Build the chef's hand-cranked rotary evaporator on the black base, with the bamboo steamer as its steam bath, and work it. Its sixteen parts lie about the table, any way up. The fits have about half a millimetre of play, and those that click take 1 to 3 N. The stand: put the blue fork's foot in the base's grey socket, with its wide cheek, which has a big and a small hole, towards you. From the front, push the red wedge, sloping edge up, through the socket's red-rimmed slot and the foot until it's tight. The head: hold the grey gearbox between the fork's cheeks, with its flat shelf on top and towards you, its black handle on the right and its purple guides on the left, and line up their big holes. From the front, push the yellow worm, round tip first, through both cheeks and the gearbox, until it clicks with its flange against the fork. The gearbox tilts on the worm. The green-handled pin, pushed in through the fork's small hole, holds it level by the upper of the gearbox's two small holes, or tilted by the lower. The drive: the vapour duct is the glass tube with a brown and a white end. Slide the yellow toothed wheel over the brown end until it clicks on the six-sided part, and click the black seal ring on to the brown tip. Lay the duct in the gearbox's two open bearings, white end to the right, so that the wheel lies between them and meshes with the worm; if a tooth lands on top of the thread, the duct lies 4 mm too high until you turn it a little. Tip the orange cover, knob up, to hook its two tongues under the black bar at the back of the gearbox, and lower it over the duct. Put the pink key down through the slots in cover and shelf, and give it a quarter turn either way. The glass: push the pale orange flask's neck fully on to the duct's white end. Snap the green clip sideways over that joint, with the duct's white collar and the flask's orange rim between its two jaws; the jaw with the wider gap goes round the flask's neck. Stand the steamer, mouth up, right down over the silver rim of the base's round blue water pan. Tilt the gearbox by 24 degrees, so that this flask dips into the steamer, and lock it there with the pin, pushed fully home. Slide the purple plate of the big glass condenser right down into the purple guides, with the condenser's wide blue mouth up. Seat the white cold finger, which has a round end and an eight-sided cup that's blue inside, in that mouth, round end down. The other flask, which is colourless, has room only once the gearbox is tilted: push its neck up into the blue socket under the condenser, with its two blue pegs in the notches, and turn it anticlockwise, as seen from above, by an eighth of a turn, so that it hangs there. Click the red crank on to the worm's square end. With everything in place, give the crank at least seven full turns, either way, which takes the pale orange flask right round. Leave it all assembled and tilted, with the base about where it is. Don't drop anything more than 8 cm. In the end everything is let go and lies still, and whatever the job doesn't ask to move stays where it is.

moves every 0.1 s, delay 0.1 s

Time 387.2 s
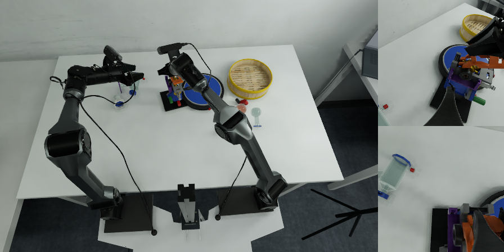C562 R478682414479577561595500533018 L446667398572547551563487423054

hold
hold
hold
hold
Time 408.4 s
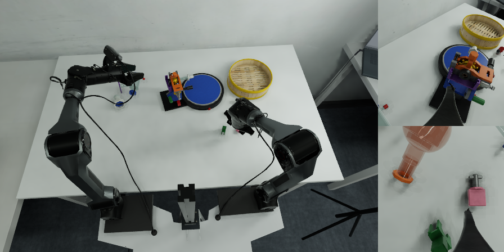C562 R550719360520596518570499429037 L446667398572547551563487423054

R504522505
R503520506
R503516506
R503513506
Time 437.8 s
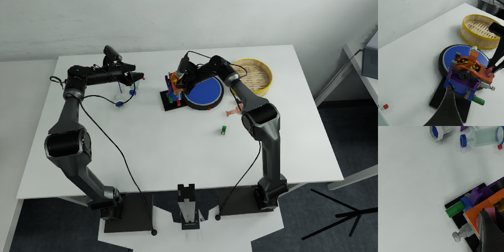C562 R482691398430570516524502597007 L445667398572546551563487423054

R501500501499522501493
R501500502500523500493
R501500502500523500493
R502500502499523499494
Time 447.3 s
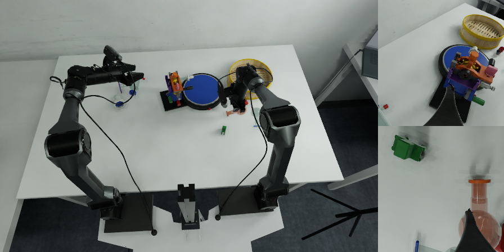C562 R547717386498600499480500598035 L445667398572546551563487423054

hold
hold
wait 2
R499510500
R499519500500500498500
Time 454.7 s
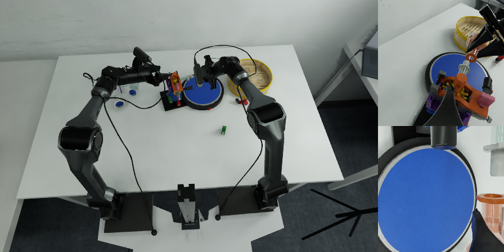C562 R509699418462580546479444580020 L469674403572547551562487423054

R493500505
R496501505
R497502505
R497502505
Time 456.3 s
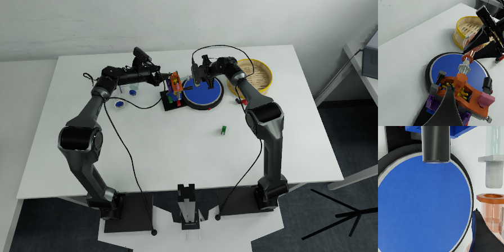C562 R507699419461579548481443580020 L469674403572547551562487423054

R496499498
R497499499
R498499499
R498499499
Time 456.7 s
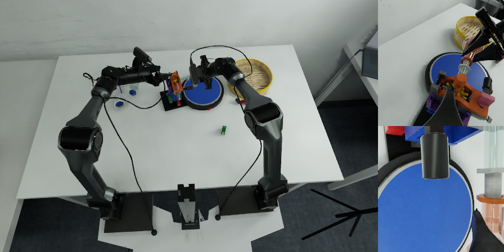C562 R505699418461579547482443580020 L469674403572547551562487423054

R498500499
hold
hold
hold
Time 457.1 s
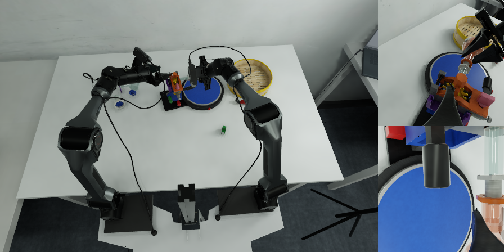C562 R504699418461579547482443580020 L469674403572547551562487423054

R502499501
hold
hold
hold
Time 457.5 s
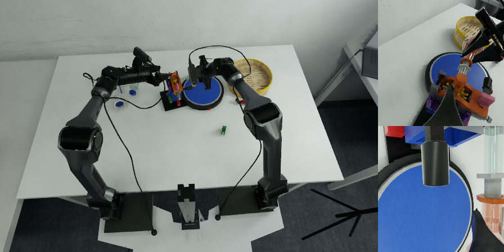C562 R504699418462579548481442579020 L469674403572547551562487423054

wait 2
R497500499
R494500498499499499490
R492500498
R491501497
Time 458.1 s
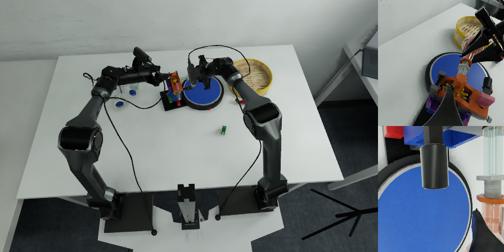C562 R503698418462579548481442579020 L469674403572547551562487423054

R492502496
R492502496
R493502496
R493502496
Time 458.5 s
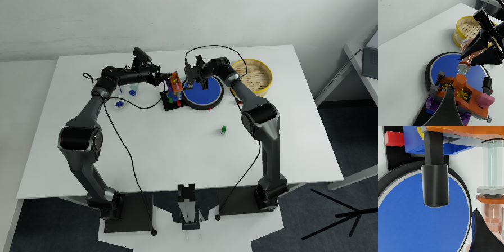C562 R500698417462579548480442579020 L469674403572547551562487423054

R496502497
R497502498
R501502499
R504502500
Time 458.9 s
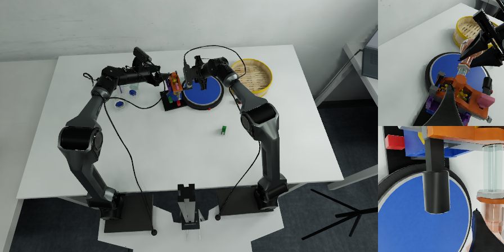C562 R500698417462579548480442579020 L469674403572547551562487423054

R504502500499501499490
R503502500
R502502499
R501502499
R501502499
R501502499
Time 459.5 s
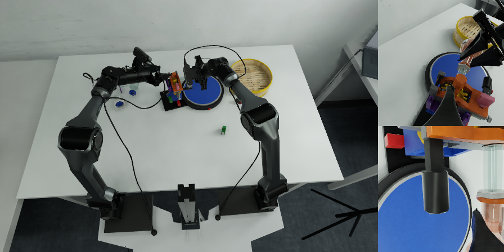C562 R500698417463579548480442579020 L469674403572547551562487423054

R501502499
hold
hold
hold
R500501500500499500514
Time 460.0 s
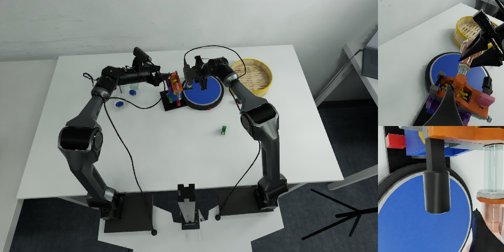C562 R500698417463580548480443580020 L469674403572547551562487423054

R500501500500499500512
R500501500500499500508
hold
hold
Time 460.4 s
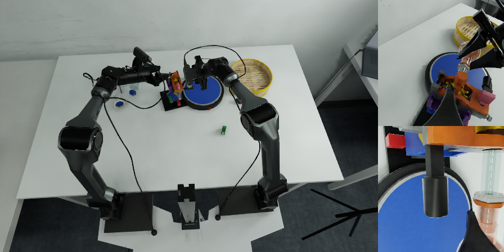C562 R500698417463579548480443579031 L469674403572547551562487423054

hold
R502497497
R504493495
R508484489
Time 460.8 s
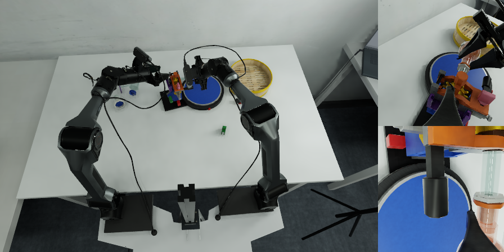C562 R500698417462579548480442579031 L469674403572547551562487423054

R512475482
R510480485
R506488491
R503498495
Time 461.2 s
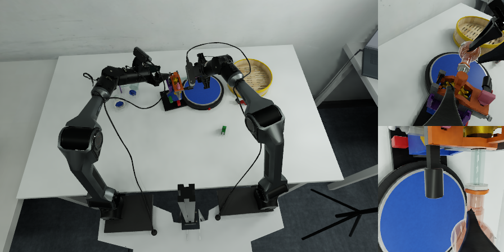C562 R502691414462579549480442579031 L469674403572547551562487423054

R502502496
R502501496
R502500497
R502500497
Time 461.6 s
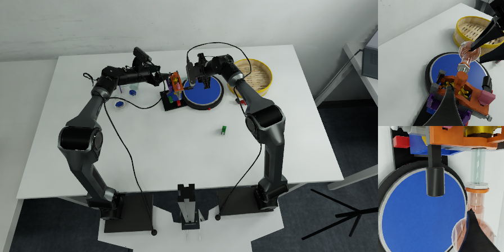C562 R503691414462579548480442579031 L469674403572547551562487423054

R501499498
hold
hold
hold
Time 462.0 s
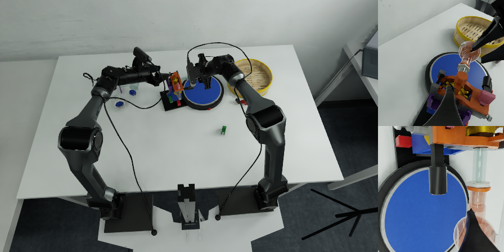C562 R503691413462579548480443579031 L469674403572547551562487423054

hold
R503499492496502500500
R505498484493504499500
R512500472488507498500
R517503465484510497500
R514504474488508497500
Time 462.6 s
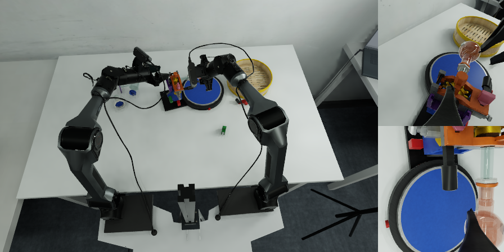C562 R507690406466585541484452586031 L469674403572547551562487423054

R515511474488509497500
R516518473488510496500
R515520474489509496500
R516521473489509496500
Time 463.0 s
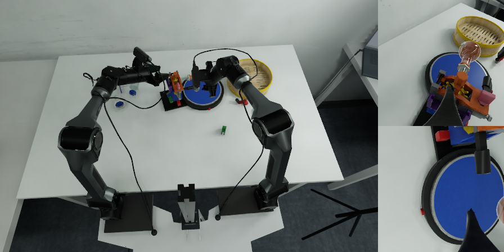C562 R513694397473591532492465593031 L469674403572547551562487423054

R517521470489509496500
R516520472489509496500
R517520470489510495500
R519520469489510494500
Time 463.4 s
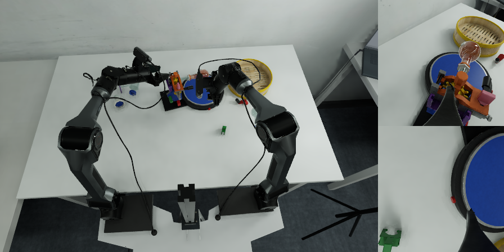C562 R517699389479595524499475597031 L469674403572547551562487423054

R518518470490509494500
R518518468490509494500
R519518467490510494500
R517516471491508494500
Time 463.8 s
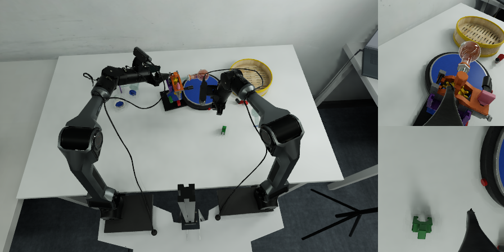C562 R524705379486598515509486599031 L469674403572547551562487423054

R516514474492507494500
R515512476493506494500
R513511478494506495500
R509507486496504496500
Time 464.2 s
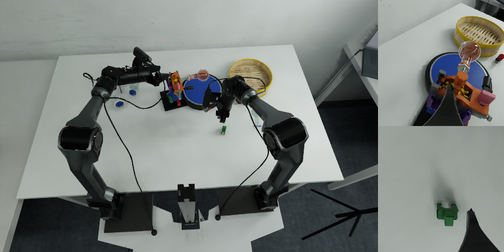C562 R530709370493600507518494598031 L469674403572547551562487423054

R507506488497503496500
R507505489497503497500
R507506488497503497500
R507505490497502497500
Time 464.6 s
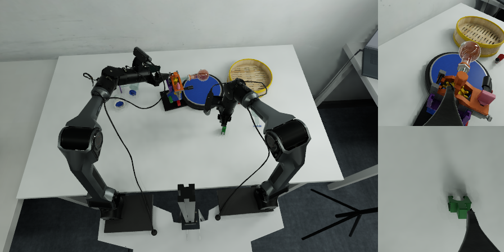C562 R532711366495600504522497598031 L469674403572547551562487423054

R505504493498501497500
R505503494498501497500
R506504493498501497500
R506505492498501497500
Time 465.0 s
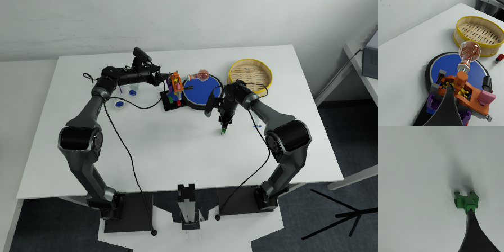C562 R533711364496600502523499597031 L469674403572547551562487423054

R506505492498501497500
R505503495499501497500
R503502497
R503501498
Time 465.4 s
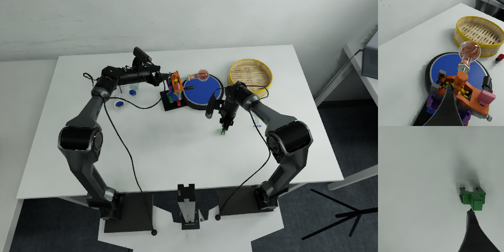C562 R534712363498600501525500597031 L469674403572547551562487423054

R502502499
R502502499
R502502499
R501502499
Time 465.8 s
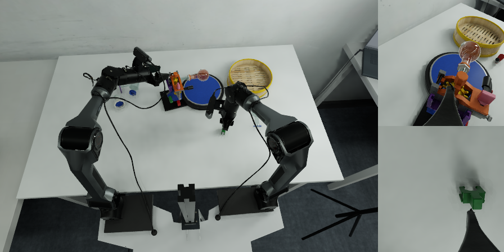C562 R534712363498600501525499597031 L469674403572547551562487423054

hold
hold
hold
hold
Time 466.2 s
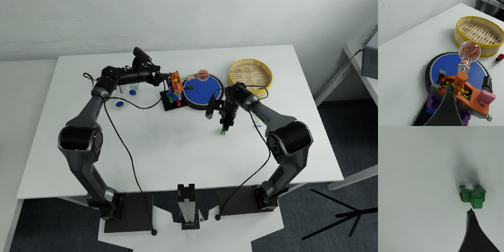C562 R534712362499600501525499597031 L469674403572547551562487423054

R501511500
R501519500
R501522502
R500521504
R499517505
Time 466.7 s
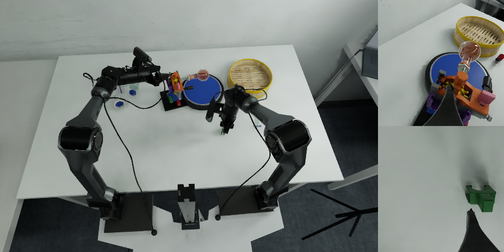C562 R535718361500600499525501597031 L469674403572547551562487423054

R499514505
R499512505
R499511504
R499509504
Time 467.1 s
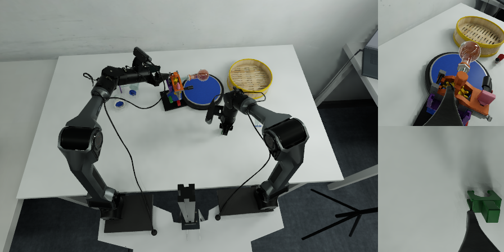C562 R535721361500600499525501597031 L469674403572547551562487423054

R499508504
R499509504
R499508503
R499506503
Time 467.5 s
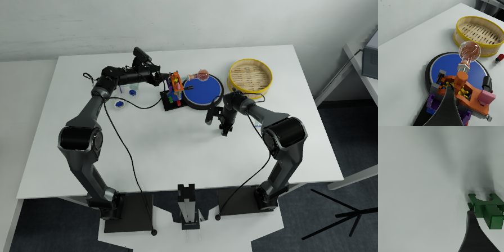C562 R535723361500600499525500597031 L469674403572547551562487423054

R499504503
R499503504
R499502504
R499502503
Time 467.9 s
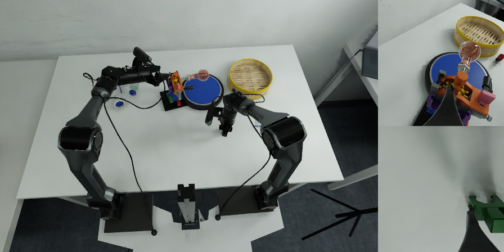C562 R535724361500600500525500597031 L469674403572547551562487423054

R499501502
hold
hold
hold
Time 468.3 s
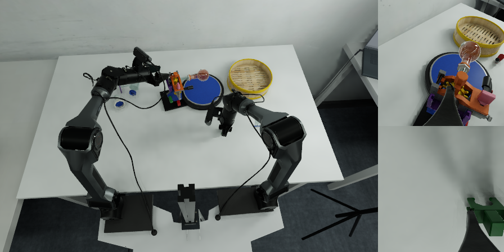C562 R535725362500600500525500597031 L469674403572547551562487423054

hold
R500499500500501500469
R500499500500501500469
R500499500500501500484
R500500500500501500489
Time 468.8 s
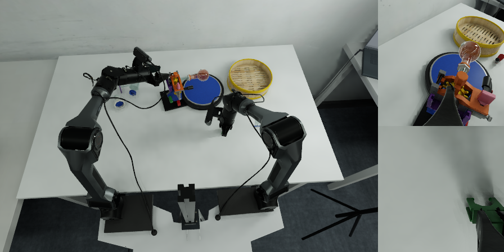C562 R535725362500600500524500597011 L469674403572547551562487423054

R500500500500501500490
R500500500500500500490
R500496499
R501492499
R501483499
R500473500
R500476500
R500484499
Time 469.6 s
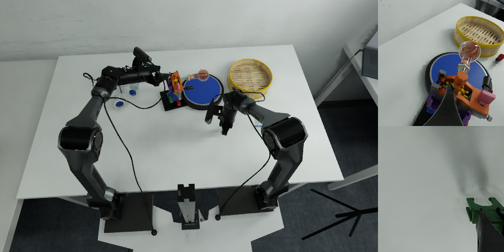C562 R535721362500600500524500597011 L469674403572547551562487423054

R501492499
R501494499
R500495500
R500495500
R500496500
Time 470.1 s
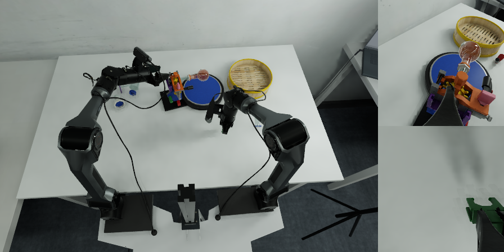C562 R535719362500600500524500597011 L469674403572547551562487423054

R500497500
hold
hold
hold
